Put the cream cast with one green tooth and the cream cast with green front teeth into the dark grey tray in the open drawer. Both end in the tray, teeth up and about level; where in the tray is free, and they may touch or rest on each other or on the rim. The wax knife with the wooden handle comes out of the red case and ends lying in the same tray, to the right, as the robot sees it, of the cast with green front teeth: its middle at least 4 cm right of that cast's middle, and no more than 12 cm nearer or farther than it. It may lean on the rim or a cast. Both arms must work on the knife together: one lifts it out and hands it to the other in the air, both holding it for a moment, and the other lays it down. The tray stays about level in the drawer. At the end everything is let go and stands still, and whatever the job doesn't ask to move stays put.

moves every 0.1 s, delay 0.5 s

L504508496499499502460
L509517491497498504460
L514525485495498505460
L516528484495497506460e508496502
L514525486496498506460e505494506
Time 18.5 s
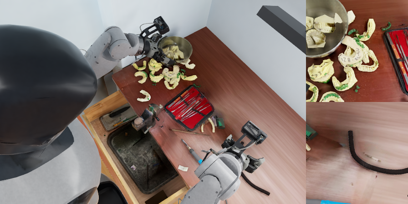C560 R580709321559561553567501426121e504722241 L517702424575557534542498409121e413719385

L513524487497498506460
L515526486496497506474
L515526484495498506488
L514525485495497506500
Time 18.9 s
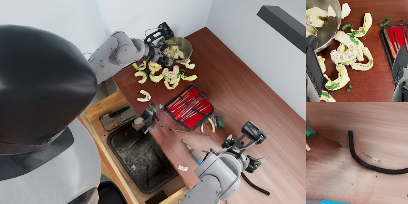C560 R580709321559561553567501426121e504722241 L521709420570563534546496411070e415719383

L515527485495497506500e514494500
L515526485496498506500e512493502
L513523488497498506500
L512519489497498504500
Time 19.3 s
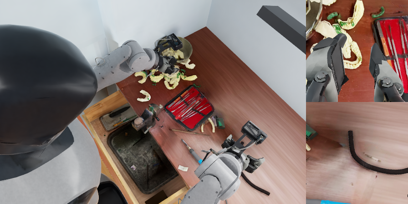C560 R580709321559561553567501426121e504722241 L527720415563570532550495413023e419717383

L510517490497498504500
L508514492498498503500
L506510494498499502500e506494504
L505508495498499502500e504493507
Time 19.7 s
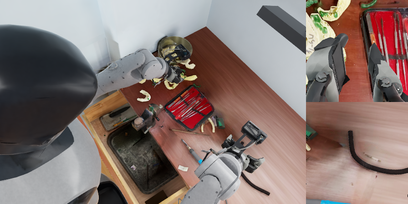C560 R580709321559561553567501426121e504722241 L532731410556577530554493416022e425716382

L504506498
L504505497500499501500
L504506496499499502500
L504506496
